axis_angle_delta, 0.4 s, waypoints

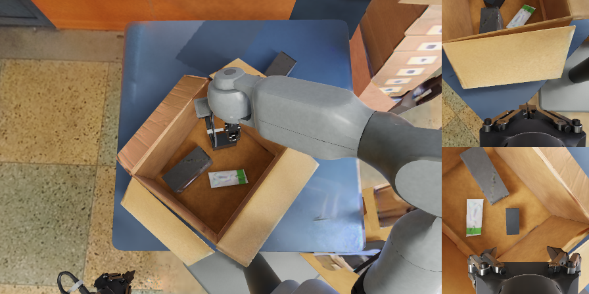R 510 -274 317, 7 -7 -100, 86 -51 9, 89. L 376 190 345, 5 -26 -96, -100 -1 -5, 0. Camera 357 -101 1138, 13 -12 -98, -68 -74 0

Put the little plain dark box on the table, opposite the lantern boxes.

right position: -0.7 0.5 -16.8; rotation: -0.53 0.84 0.15 1.3; gripper: 8.9
left position: 0.0 0.0 0.0; rotation: 0.19 0.83 0.52 0.1
